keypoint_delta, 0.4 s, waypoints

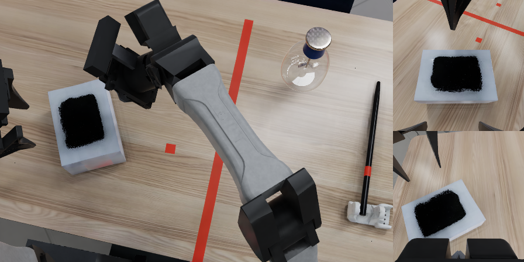R -131 792 307, -71 71 6, 18 10 98, 0. L -313 799 256, 69 70 18, 26 -1 -97, 74. Camera 910, 0 96 30, 100 0 0

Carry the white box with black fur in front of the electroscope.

R497514497503503490502505490 L499504497501497495501504494
